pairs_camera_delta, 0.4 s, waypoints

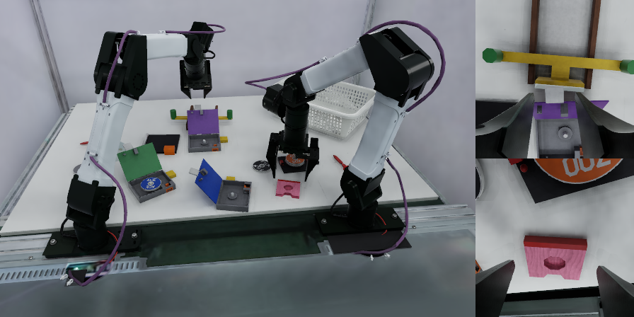R 145 42 953, 1 78 63, 98 10 -15, 83. L -135 -216 1154, -8 19 98, 99 -7 9, 45. Camera 607, 0 -83 -56

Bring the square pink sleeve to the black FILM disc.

R: position x=-4 y=+13 z=+9 rotation rx=+0.2 ry=-0.4 rz=+0.0 grip=+1 | L: position x=+0 y=+0 z=+0 rotation rx=-0.1 ry=+0.0 rz=+0.0 grip=+1
